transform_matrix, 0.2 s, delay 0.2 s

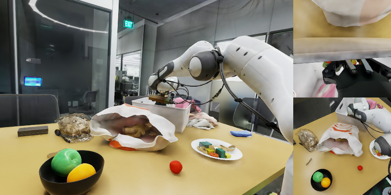R 692 -408 51, 12 -5 -99, 95 29 10, 42. Camera 101 481 338, 62 -77 -13, -77 -63 7
matrix: -0.281 0.952 0.119 0.692 0.956 0.289 -0.052 -0.408 -0.084 0.099 -0.992 0.051; gripper: 0.042

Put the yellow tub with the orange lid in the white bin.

matrix: -0.271 0.954 0.128 0.692 0.960 0.278 -0.036 -0.410 -0.070 0.113 -0.991 0.049; gripper: 0.055
